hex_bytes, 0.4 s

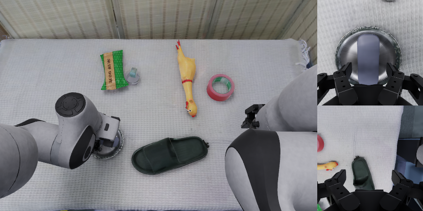R 221 554 126, 1 100 1, 1 1 -100, 85. L -202 825 208, 0 100 0, -21 0 -98, 65. Camera 863, 1 92 38, 100 -1 0

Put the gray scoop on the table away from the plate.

8008008008008008000018067FD8087FD8037E7DFA
